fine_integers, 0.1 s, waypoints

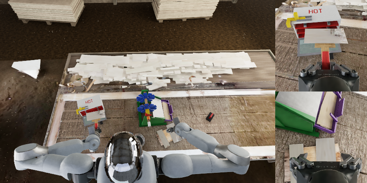R 355 -379 95, 37 -3 -93, 24 -96 13, 97. L 369 271 141, 64 12 -76, 19 -98 0, 22. Camera -109 -34 1412, 54 -3 -84, -4 -100 2
35524,-37901,9529,29782,4093,5713,9676,36857,27127,14084,-28751,-2810,-10575,2194

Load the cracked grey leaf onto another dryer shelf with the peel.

36487,-38571,8872,29554,3893,5723,9786,37228,27445,14329,-28560,-3239,-10688,0
